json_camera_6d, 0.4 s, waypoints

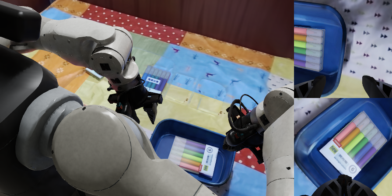R 213 125 782, -31 48 82, -44 -84 32, 0. L -6 60 846, 26 67 70, -93 -1 36, 42. Camera 830, 0 -62 -79
{"right": {"position": [0.213, 0.125, 0.782], "rotation": [-0.843, 0.260, -0.471, -0.439, -0.838, 0.324], "gripper": 0.000}, "left": {"position": [-0.006, 0.060, 0.846], "rotation": [-0.241, 0.744, -0.623, -0.935, -0.005, 0.356], "gripper": 0.042}}

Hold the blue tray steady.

{"right": {"position": [0.213, 0.125, 0.782], "rotation": [-0.843, 0.260, -0.472, -0.440, -0.837, 0.325], "gripper": 0.000}, "left": {"position": [0.014, 0.104, 0.875], "rotation": [-0.356, 0.735, -0.577, -0.913, -0.143, 0.381], "gripper": 0.042}}
